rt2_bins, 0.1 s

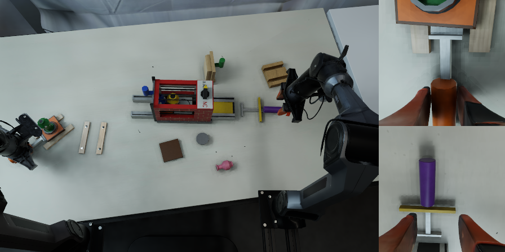R 301 -355 97, 3 14 -99, -99 16 0, 35. L 286 461 25, 16 13 -98, -79 -58 -21, 23. Camera 6 -2 869, 32 -7 -94, -14 -99 2

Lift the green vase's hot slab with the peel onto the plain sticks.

0 128 128 128 128 128 128 164 128 128 127 128 128 128 226
